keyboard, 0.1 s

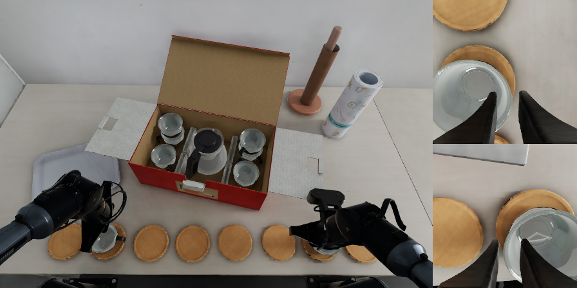R 263 656 137, 1 100 9, 99 0 -11, 19. L -286 646 173, -18 98 2, 7 -1 100, 20. Camera 718, 1 84 54, 100 -1 0

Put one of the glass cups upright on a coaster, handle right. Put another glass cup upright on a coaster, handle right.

R> r17 w1 i1 z40 L> d3 r18 w5 i2 e3 z40
